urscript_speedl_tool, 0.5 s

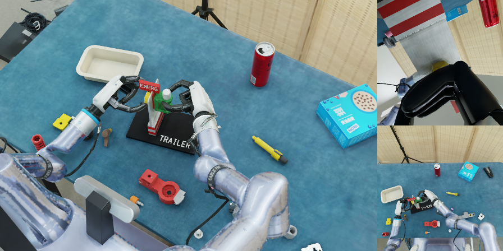R -58 982 735, -95 1 31, 31 4 95, 32, tips -23 94 114, -43 117 139, -31 76 72, -48 78 65, -63 79 55. L -112 1000 746, 97 -6 -24, 20 -40 89, 33, tips 9 95 114, 31 121 140, 28 79 84, 44 75 72, 59 76 62. Camera 1135, 0 83 55, 100 0 0

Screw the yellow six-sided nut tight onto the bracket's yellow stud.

speedl(in_tool([-0.001, 0.001, -0.002, -0.01, -0.01, 0.00]), a=5) # right
rq_move(255) # right
set_thumb([0.000, 0.000, 0.000]) # right
set_index([0.000, 0.000, 0.000]) # right
set_middle([0.000, 0.000, 0.000]) # right
set_ring([0.000, 0.000, 0.000]) # right
set_little([0.000, 0.000, 0.000]) # right
speedl(in_tool([0.003, 0.000, 0.003, 0.00, 0.01, 0.02]), a=5) # left
rq_move(118) # left
set_thumb([0.004, -0.009, 0.014]) # left
set_index([0.000, 0.011, 0.002]) # left
set_middle([0.000, 0.000, 0.000]) # left
set_ring([0.000, 0.000, 0.000]) # left
set_little([0.000, 0.000, 0.000]) # left
